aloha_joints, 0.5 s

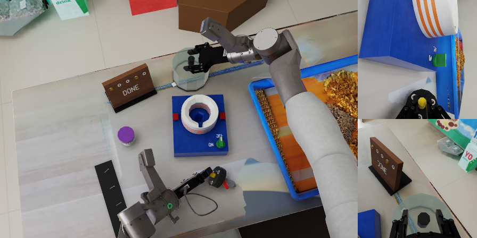R joints 57 23 -35 -31 9 6 62, 658 -173 102, 42 70 -57, 86 -51 0, 50. L joints 7 10 32 -105 -82 42 19, 325 -112 45, 32 -85 -41, -6 -45 89, 13. Camera 160 26 985, 34 -11 -93, -31 -95 0
[0.118, 0.181, 0.557, -1.836, -1.435, 0.739, 0.339, 0.18, 0.998, 0.393, -0.609, -0.542, 0.157, 0.109, 1.075, 0.71]

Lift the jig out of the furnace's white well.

[0.081, 0.157, 0.527, -1.960, -1.557, 0.834, 0.545, 0.00, 0.998, 0.393, -0.609, -0.542, 0.157, 0.109, 1.075, 0.72]
